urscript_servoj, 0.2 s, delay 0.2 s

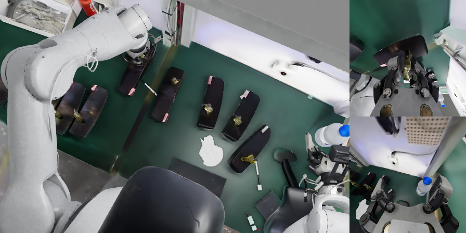R joints -86 -76 121 -128 -50 -26 60, 458 -347 270, 94 24 -25, 25 -97 -1, 120. L joints 149 68 -115 -72 -124 46 -13, 499 264 101, 2 -2 -100, 88 -48 3, 15. Camera 187 2 1227, 15 7 -99, 41 -91 0
servoj([-1.5057, -1.3330, 2.1161, -2.2271, -0.8657, -0.4482, 1.0390]) # right
rq_move(0) # right
servoj([2.6072, 1.1926, -2.0066, -1.2644, -2.1651, 0.7993, -0.2328]) # left
rq_move(223) # left

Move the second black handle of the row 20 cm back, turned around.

servoj([2.6192, 1.2140, -1.9832, -1.2394, -2.1983, 0.7890, -0.2290]) # left
rq_move(255) # left
